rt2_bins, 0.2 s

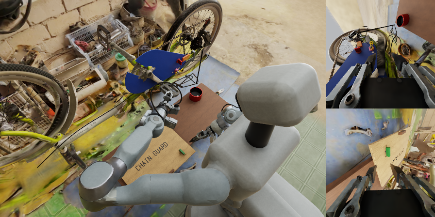R 269 -82 208, 32 71 -63, 9 64 77, 43. L 468 -66 529, 47 -81 -36, 1 41 -91, 47. Camera -18 423 1436, 41 -36 -84, -67 -74 0

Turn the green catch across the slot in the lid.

0 130 133 129 112 135 140 145 125 149 136 128 128 127 129
